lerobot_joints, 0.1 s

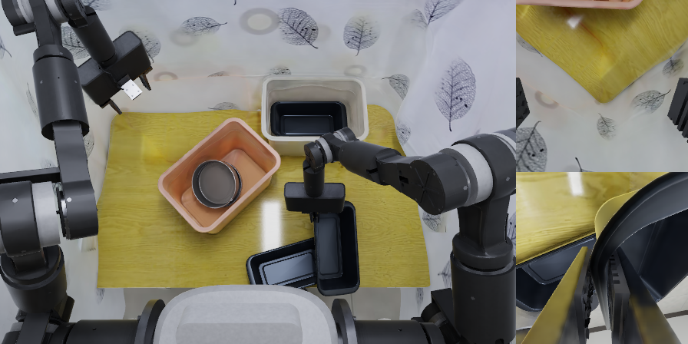R joints 41 103 105 96 -6 50 29, 306 -172 173, -25 -12 -96, -7 -99 14, 9. L joints -74 111 113 -81 -25 -91 -27, 525 268 443, 0 0 -100, -71 70 1, 80. Camera 73 -32 1182, 34 1 -94, 0 -100 -2
{"right_j1.pos": 40.9, "right_j2.pos": 102.7, "right_j3.pos": 104.6, "right_j4.pos": 96.1, "right_j5.pos": -5.9, "right_j6.pos": 50.0, "right_j7.pos": 29.0, "right_grip.pos": 11, "left_j1.pos": -73.8, "left_j2.pos": 111.2, "left_j3.pos": 113.1, "left_j4.pos": -81.4, "left_j5.pos": -25.3, "left_j6.pos": -90.9, "left_j7.pos": -27.3, "left_grip.pos": 100}

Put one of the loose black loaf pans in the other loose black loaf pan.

{"right_j1.pos": 42.3, "right_j2.pos": 104.6, "right_j3.pos": 102.6, "right_j4.pos": 97.5, "right_j5.pos": 2.1, "right_j6.pos": 50.8, "right_j7.pos": 42.1, "right_grip.pos": 0, "left_j1.pos": -73.8, "left_j2.pos": 111.2, "left_j3.pos": 113.1, "left_j4.pos": -81.4, "left_j5.pos": -25.3, "left_j6.pos": -90.9, "left_j7.pos": -27.3, "left_grip.pos": 100}
